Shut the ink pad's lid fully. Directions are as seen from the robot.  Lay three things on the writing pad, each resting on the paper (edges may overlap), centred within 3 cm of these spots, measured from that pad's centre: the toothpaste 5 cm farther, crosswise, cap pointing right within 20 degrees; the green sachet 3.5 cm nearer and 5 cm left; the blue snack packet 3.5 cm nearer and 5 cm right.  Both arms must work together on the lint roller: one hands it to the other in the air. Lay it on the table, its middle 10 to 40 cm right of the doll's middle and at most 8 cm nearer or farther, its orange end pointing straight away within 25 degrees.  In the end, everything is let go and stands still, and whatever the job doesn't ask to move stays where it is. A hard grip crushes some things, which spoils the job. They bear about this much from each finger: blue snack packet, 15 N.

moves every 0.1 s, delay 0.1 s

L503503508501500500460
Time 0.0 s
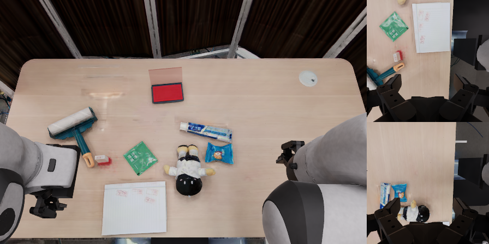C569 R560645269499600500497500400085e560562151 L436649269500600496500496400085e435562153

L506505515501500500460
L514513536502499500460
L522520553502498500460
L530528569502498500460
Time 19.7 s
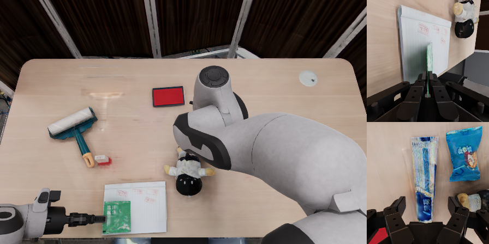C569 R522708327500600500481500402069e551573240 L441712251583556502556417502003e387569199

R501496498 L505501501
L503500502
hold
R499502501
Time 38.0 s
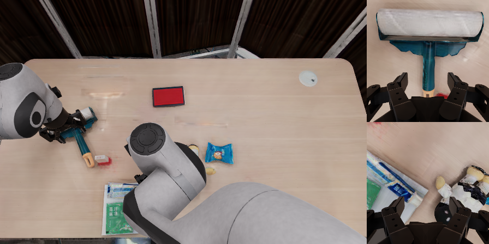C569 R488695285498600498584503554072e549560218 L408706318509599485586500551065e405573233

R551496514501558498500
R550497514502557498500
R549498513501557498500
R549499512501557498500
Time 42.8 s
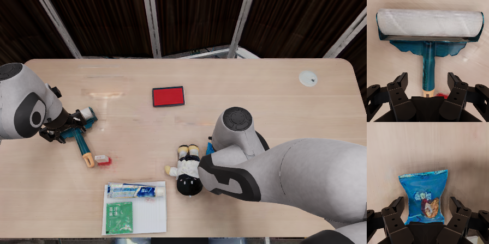C569 R536720305500600500493500400072e559570236 L408706318509599485586500551065e405573233

hold
hold
hold
hold
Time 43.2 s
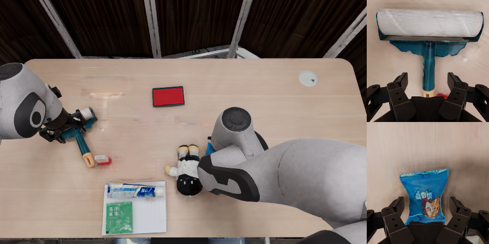C569 R536720305500600500493500400072e558570237 L408706318509599485586500551065e405573233

hold
R500500500500499500478
R500500500500499500478
R500500500500499500480
R500500500500500500495
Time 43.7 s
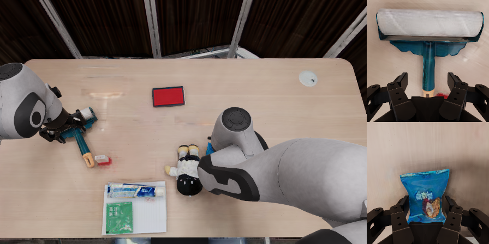C569 R536721305500600500493500400053e558570237 L408706318509599485586500551065e405573233

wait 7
R500495499
R500490499
R500476499
R500463499
R500449497
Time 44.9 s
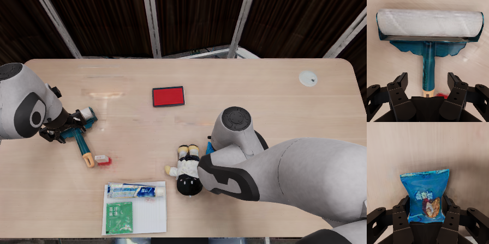C569 R536720306500600501493501400050e558569236 L408706319509599485586500551065e405573233

R501439494
R500433490
R499431486
R484441469
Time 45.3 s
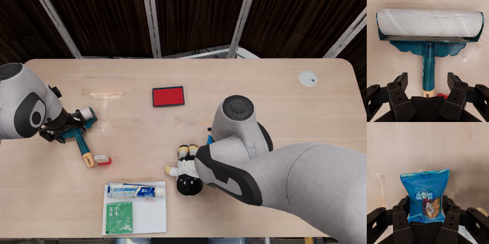C569 R535706308501600502492502400050e558564228 L408706319509599485586500551065e405573233

R469451454
R453468436
R444481425
R441488420
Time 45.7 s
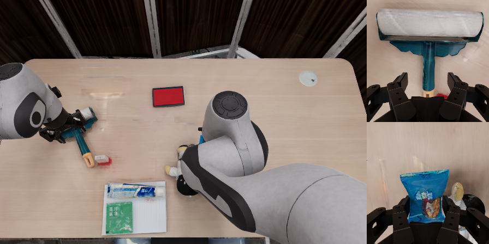C569 R525694301500600502493502400050e554558215 L408706319509599485586500551065e405573233

R442492419
R444492422
R446492426
R447492429
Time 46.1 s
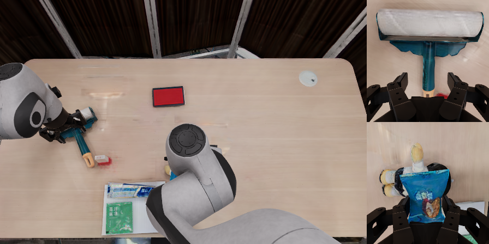C569 R503694281500600500495500400050e549556205 L408706319509599485586500551065e405573233

R448493430
R449496432
R451499434
R465512448
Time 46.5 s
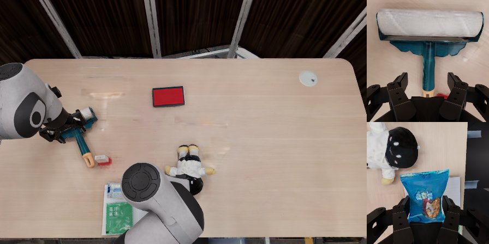C569 R483693262500600500495500400050e545555199 L408706319509599485586500551065e405573233

R478524461
R493533478
R501539488
R504541492497501500500
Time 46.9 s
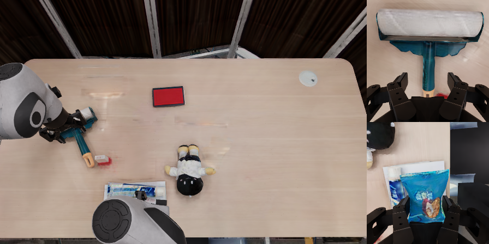C569 R474697251500600503494503400050e543556200 L408706319509599485586500551065e405573233

R505540495497501500500
R506538497497501500500
R505536497
R503534496
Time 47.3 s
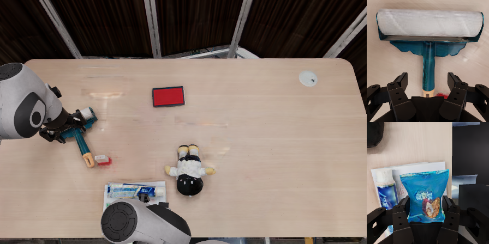C569 R475707251500600502494502400050e541559212 L408706319509599485586500551065e405573233

R500532496
R499525497
R499519498
R499511499
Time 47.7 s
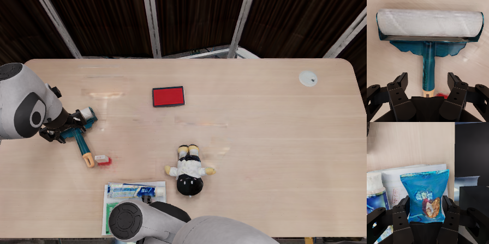C569 R475716250500600501493501400050e538563220 L408706319509599485586500551065e405573233

R500505500
hold
hold
hold
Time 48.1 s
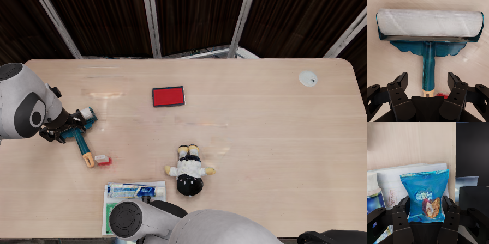C569 R475718250500600500493500400050e537565223 L408706318509599485586500551065e405573233

hold
R501500500500500500516 L500504500
R501499500500500500516 L501509500
R501499500500500500514 L501520500500501500500
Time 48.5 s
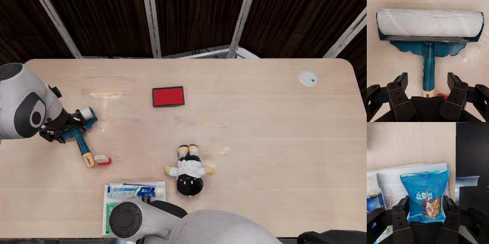C569 R475718250500600500493500400058e537565223 L408707318509598485586500551065e405573233

L502530501500502500500
R501494500 L502534501
R501488500 L501534501500503502500
R502472506 L499525502500502502500
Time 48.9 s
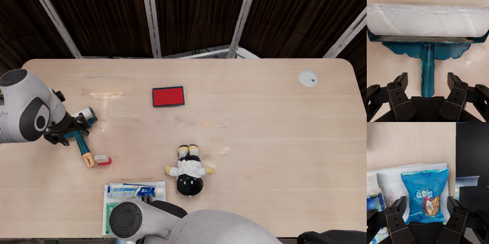C569 R475718250500600500493500400066e537564222 L409714318510598485586499550065e403576236

R502456511500500502500 L498515503
R506443525501498504500 L497506503500501503500
R510436536502497506500 L496501503501501504500
R515438546503497507500 L496499503501500504460
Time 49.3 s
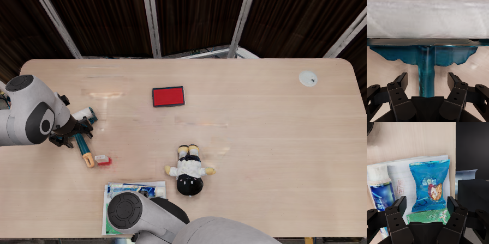C569 R472709254495600498492498400066e541561217 L410719318511598484587498549065e401579239

R517443550502497508500 L496499502500500504460
R515449554502496510500 L496499501500500504460
R512454556501496512500 L497499501500500504460
R509458557500496513500 L498499500500499503466
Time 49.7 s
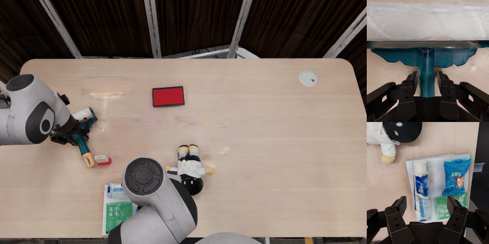C569 R475693271484599501494500400066e545557207 L409719319510598485587499549029e401579239

R508460559499496514500 L499499500500499502475
R506463558499496514500 L499499499500499501475
R503465557499495515500 L499499499500499501475
R500471553499495515500
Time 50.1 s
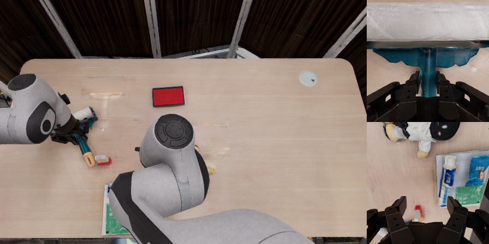C569 R478681290473596503495502400066e548557207 L409719319509598485587500549025e401579239

R497478549498495515500
R494490536497496512500 L499495499
R492500525497496510500 L499490499
R491504511497497508500 L499477499
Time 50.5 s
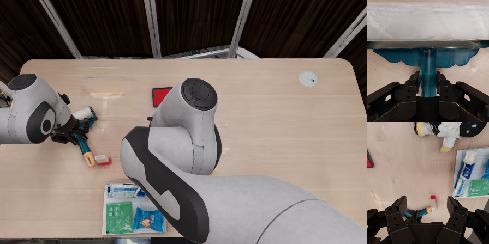C569 R481674304463593504497503400066e550558212 L409719319509598485587500549025e402579239

R490504502497497506500 L499465499
R492501499498497505500 L500452498
R493498498499497504500 L501443496
R493497498499497504500 L502439494
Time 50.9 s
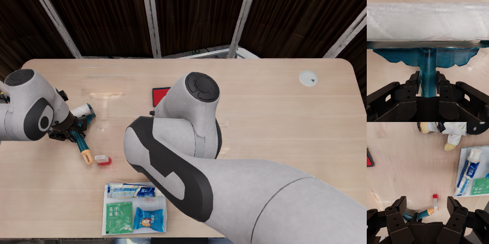C569 R480676307461592502498501400066e551559217 L409713320507599485587501549025e403577237

R494497498499497504500 L502439492e527468470
R494498497499498504500 L510441489500497498490e532467469
R496499498 L518442486500493498490
R498500499 L541454480501480498490
